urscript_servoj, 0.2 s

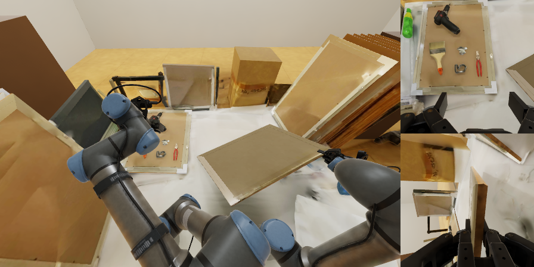R joints -145 -110 -112 -43 158 2, 402 -631 233, 78 50 -37, -28 -25 -93, 17. L joints -46 -54 -110 -84 70 41, 381 308 441, 49 0 -87, -3 -100 -2, 87. Camera -128 58 972, 68 1 -73, 1 -100 -1
servoj([-2.5348, -1.9118, -1.9570, -0.7442, 2.7663, 0.0291]) # right
rq_move(207) # right
servoj([-0.8016, -0.9488, -1.9175, -1.4596, 1.2219, 0.7168]) # left
rq_move(1) # left

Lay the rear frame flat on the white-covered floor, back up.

servoj([-2.5525, -1.9405, -1.9763, -0.7179, 2.7895, 0.0279]) # right
rq_move(254) # right
